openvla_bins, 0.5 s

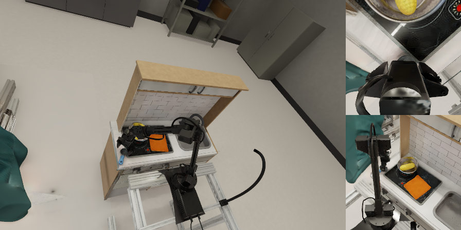R -237 166 918, -42 59 69, 81 59 -1, 56. Camera 916, 41 -61 -68

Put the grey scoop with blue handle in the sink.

122 135 136 128 128 128 255
